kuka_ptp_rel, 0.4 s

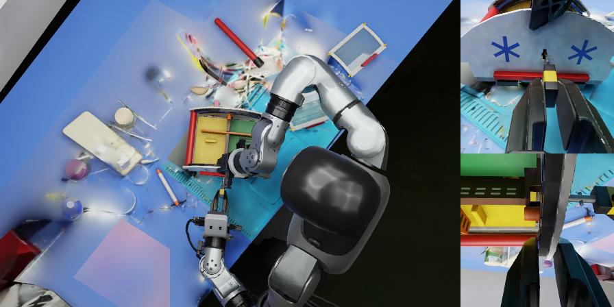R joints -92 -37 85 -25 -52 -12 70, 244 27 100, 45 24 -86, -47 88 0, 10. L joints 5 48 -15 -11 -30 -11 -43, 205 76 68, 43 -88 -23, -90 -44 3, 10. Camera 130 154 1206, 10 -15 -98, -84 -55 0

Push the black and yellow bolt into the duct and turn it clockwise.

R: GRIP(0.0)
L: PTP_REL {A1 -1.29, A2 -1.62, A3 -1.35, A4 -0.36, A5 0.55, A6 1.90, A7 1.96}
L: GRIP(0.0)
